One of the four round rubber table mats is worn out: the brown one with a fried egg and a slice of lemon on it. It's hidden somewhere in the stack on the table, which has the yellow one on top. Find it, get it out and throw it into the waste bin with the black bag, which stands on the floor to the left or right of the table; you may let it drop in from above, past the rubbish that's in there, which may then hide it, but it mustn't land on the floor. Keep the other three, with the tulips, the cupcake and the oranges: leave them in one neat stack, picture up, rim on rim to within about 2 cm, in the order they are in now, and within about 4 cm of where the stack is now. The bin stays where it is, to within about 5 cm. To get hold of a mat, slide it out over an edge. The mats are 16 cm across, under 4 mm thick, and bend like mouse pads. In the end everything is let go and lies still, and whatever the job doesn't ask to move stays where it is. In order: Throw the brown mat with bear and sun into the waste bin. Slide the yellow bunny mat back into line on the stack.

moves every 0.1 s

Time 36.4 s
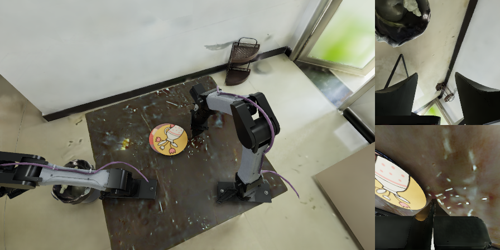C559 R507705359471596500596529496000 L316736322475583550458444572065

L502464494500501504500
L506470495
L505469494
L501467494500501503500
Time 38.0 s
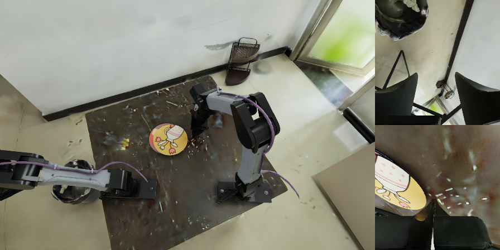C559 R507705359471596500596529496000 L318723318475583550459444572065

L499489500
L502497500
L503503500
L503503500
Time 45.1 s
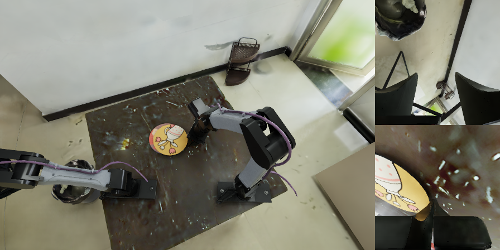C559 R504706349472595513586531459000 L318720318474582550460443572065

R504506494
R504506494
R503505496
R501502498
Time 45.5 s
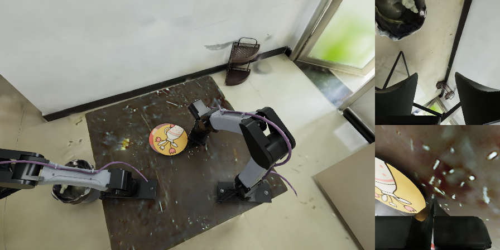C559 R505708348473596512586530459000 L318720318474582550460443572065

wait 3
R496501501
R493501503
R491501505
R488499506
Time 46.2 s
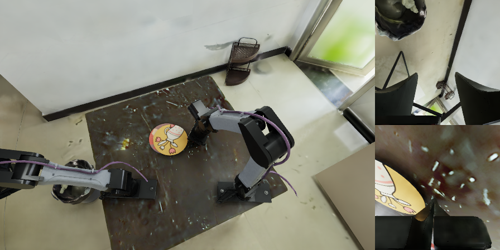C559 R505708348473596512586529459000 L318720318474582550460443572065

R485499507
R485499507
R486499507
R486499507
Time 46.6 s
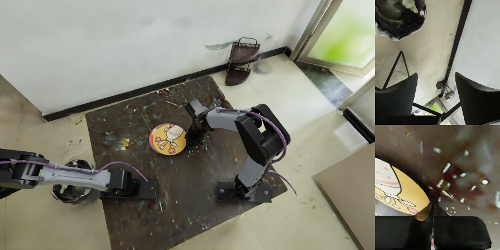C559 R502708349472596511586530459000 L318720318474582550460443572065

R488499507
R488499507
R488499507
R489499506
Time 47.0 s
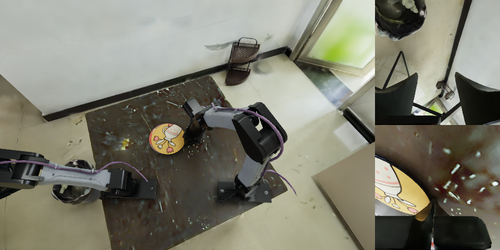C559 R500708350472596511586530458000 L318720318474582550460443572065

R491499506
R493499505
R494499505
R494499504
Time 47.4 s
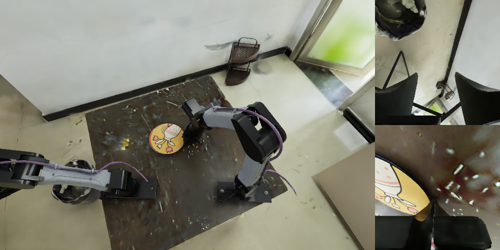C559 R499708350472596511586530458000 L318721318474582550460443572065

R494499504
R496499504
R498499503
R498499503
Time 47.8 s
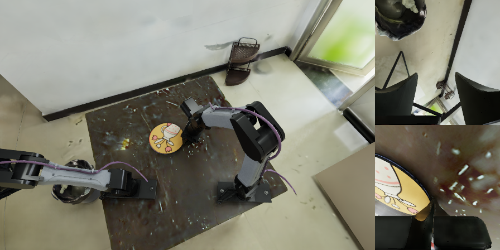C559 R498708351473596511586529459000 L318721318474582550460443572065

R499499502
R499499502
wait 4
R506495497
R513490494
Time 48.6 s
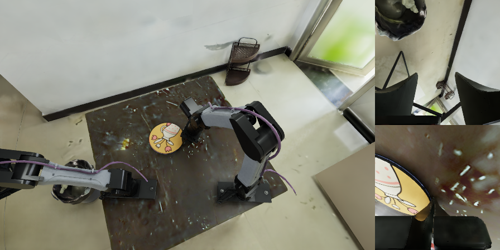C559 R497708351473596512586529459000 L318721318474582550460443572065

R516473493500500500540
R517456492500500501540
R515444497502500503539
R510438504505499505513
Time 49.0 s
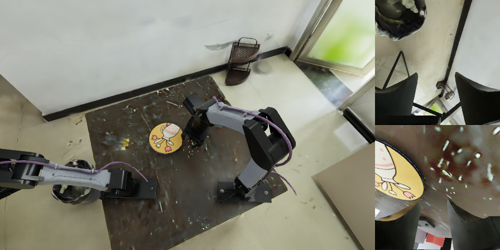C559 R503697347477597508587524457048 L318721318474582550460443572065

R509437503505499505507
R510439500504499504500
R507458501504499504500
R503476503504499505500
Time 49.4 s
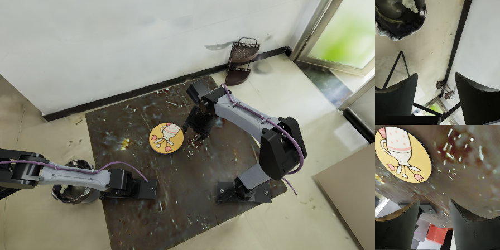C559 R505682347476596511587527458052 L318721318474582550460443572065

R503489501502499503500
R503493499
R503492499
R503492499
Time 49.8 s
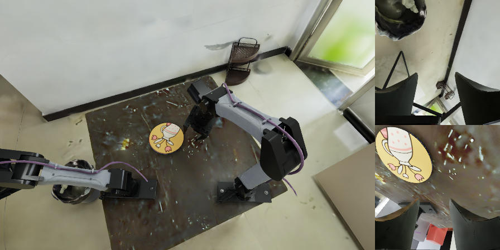C559 R506681347476596512587527458052 L318721318474582550460443572065

R502493499
R500494499
R500497499
hold
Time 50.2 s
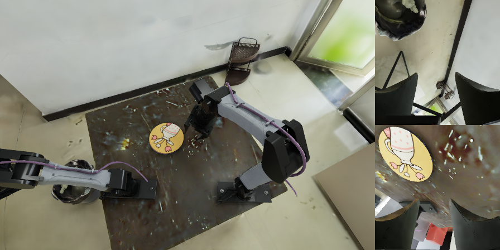C559 R506680347474596513586529459052 L318721318474582550460443572065

hold
hold
hold
hold
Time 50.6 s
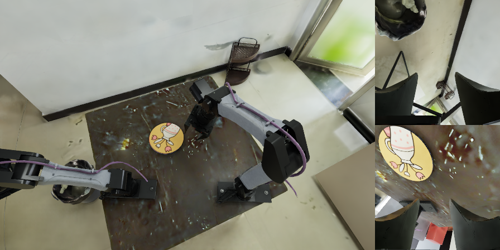C559 R506679347474596512586529459052 L318721318474582550460443572065

hold
hold
hold
hold
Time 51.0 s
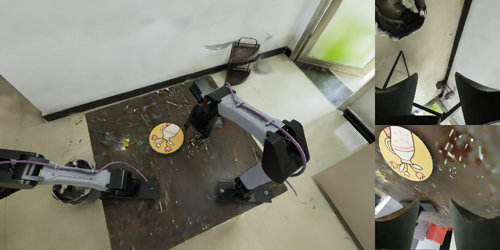C559 R506679347474596512586529459052 L318721318474582550460443572065

hold
hold
hold
hold
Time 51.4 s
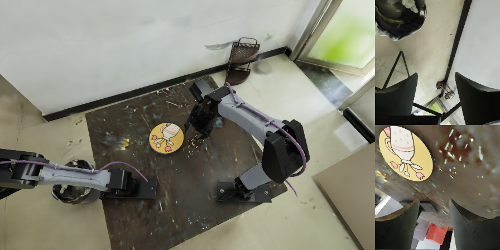C559 R506679347474596512586529459052 L318721318474582550460443572065

hold
hold
hold
hold
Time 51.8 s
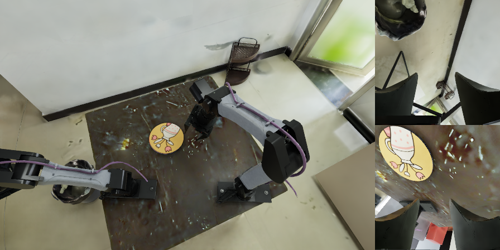C559 R506679347474596512586529459052 L318721318474582550460443572065

done
